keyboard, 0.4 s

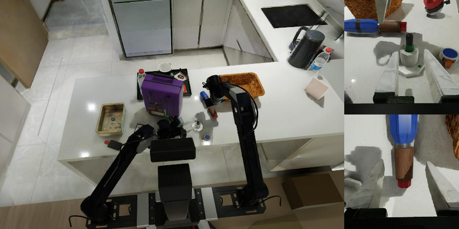R 216 950 686, 2 95 32, 94 -12 31, 56. L 84 956 558, 90 12 42, 43 -1 -90, 34. Camera 1018, -2 83 55, 100 2 0

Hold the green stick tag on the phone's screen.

L> d2 f1
